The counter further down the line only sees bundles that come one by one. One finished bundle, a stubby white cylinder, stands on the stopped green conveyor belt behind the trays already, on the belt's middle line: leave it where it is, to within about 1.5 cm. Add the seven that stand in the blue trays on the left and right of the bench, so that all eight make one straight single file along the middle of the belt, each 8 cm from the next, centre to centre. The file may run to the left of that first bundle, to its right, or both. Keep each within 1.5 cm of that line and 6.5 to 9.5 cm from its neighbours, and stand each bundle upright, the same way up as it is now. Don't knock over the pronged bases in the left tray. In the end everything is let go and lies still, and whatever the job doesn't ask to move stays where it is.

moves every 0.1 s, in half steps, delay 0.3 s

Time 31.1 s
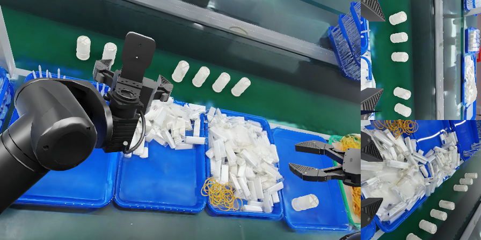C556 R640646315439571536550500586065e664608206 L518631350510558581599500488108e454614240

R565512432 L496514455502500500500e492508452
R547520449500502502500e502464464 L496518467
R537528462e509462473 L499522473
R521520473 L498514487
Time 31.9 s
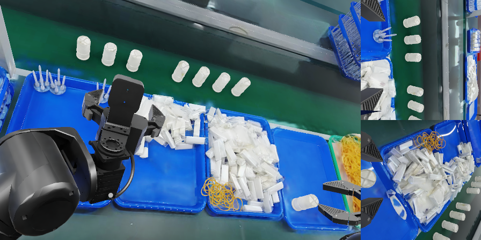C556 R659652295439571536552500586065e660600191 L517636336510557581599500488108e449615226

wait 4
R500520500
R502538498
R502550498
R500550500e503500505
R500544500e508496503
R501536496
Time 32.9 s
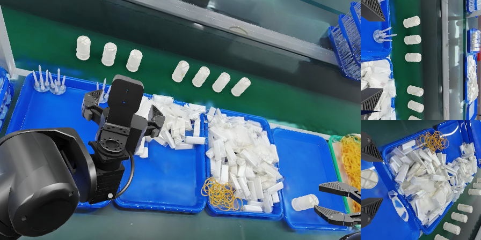C556 R659658295439571536551500586065e660600192 L517636336510557581599500488108e448615226

R500520498500500500460
R500506500500500500460
R502502502500502500460
R502502500500502500463
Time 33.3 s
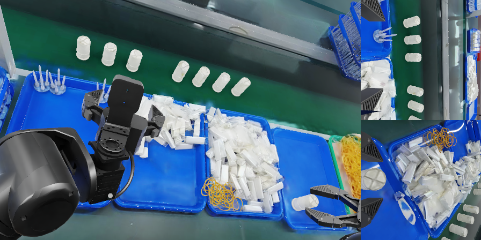C556 R659664294439571536551500586056e661601193 L517636336510557581599500488108e448615226

R502502500500500500463
R502502500500500500463
hold
hold
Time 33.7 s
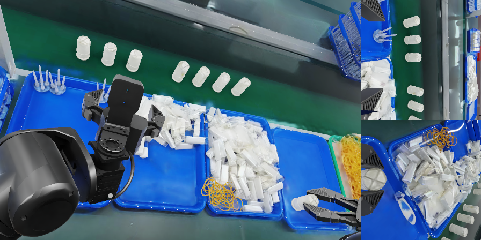C556 R659664295439570537551500586038e661601193 L517636336510557581599500488108e448615226

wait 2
R500476500
R500450500
R497418504
R493402507
R469408527
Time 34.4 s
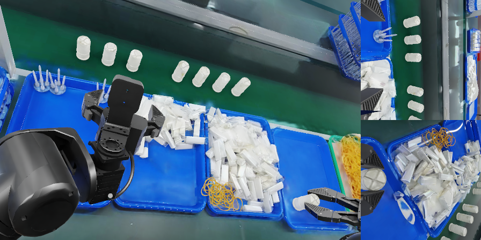C556 R659658295439570536552501586038e662599192 L517636336510557581599500488108e448615226

R449422548
R428446564
R418466573
R410484573
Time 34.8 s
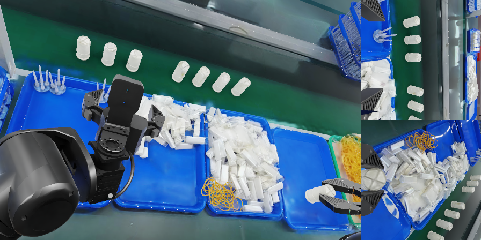C556 R653643300439570536553501585038e665596193 L517636336510557581599500488108e448615226

R410494573
R408498573
R406498573
R408498575
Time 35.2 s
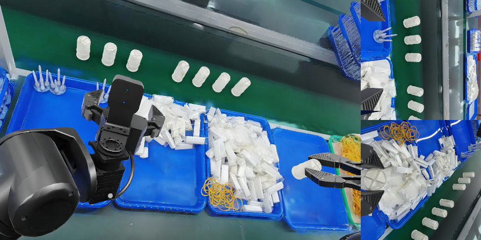C556 R636640317440571537553500585038e672599207 L517636336510557581599500488108e448615226

R408496575
R408496573
R410496573
R412496576
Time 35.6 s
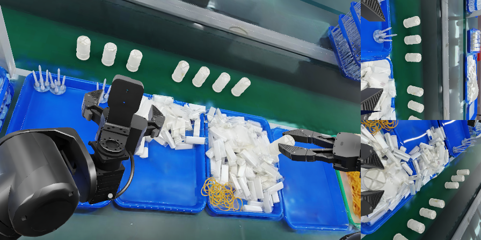C556 R620640330440571537553500585038e675603224 L517636336510557581599500488108e448615226

R411496578
R410496575
R410494575
R411494578
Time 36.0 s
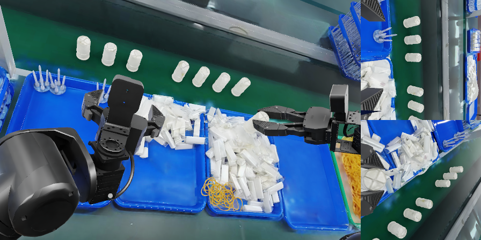C556 R603641346440571537552500585038e673606246 L517636336510557581599500488108e448615226

R409494577
R409494577
R408494575
R410496575
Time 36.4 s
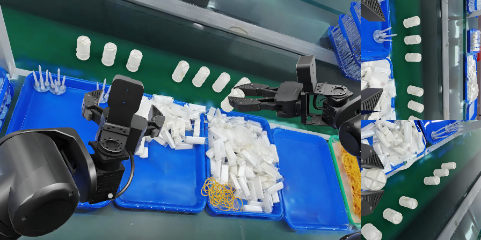C556 R583642363440571536552500585038e661609269 L517636336510557581599500488108e448615226

R410498575
R410506575
R410512573
R413526570
